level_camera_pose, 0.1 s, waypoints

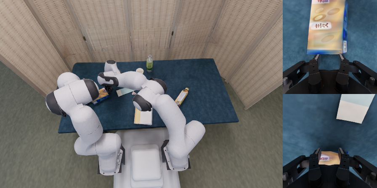R -330 1114 679, -27 94 -18, 57 0 -82, 44. L -479 1117 576, 27 94 19, 57 0 -82, 44. Camera 1174, -2 87 50, 100 2 0
R417778420473594482557500418044 L380779394527594519557500418044

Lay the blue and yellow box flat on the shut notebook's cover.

R417777418472594481556500417044 L382777394528594519556499417044
